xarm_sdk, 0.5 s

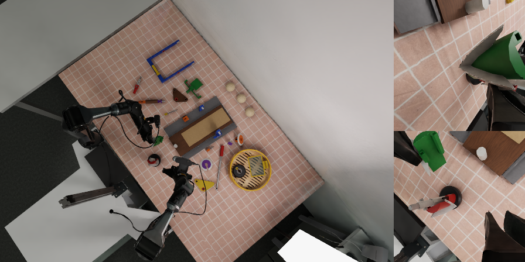R 257 -113 142, 1 43 -90, 56 -75 -35, 18. L 244 77 102, -19 -68 -71, -34 -63 70, 2. Camera 341 -178 1400, 9 11 -99, 78 -63 0
right.set_servo_cartesian([256.7, -112.6, 141.6, -158.7, -14.2, 31.0])
right.set_gripper_position(150)
left.set_servo_cartesian([244.0, 76.7, 102.3, 135.4, -6.4, -22.3])
left.set_gripper_position(19)

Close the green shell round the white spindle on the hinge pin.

right.set_servo_cartesian([225.7, -101.5, 112.5, -145.8, -4.6, 26.6])
right.set_gripper_position(147)
left.set_servo_cartesian([223.0, 57.1, 100.2, 141.7, -17.7, -45.4])
left.set_gripper_position(0)
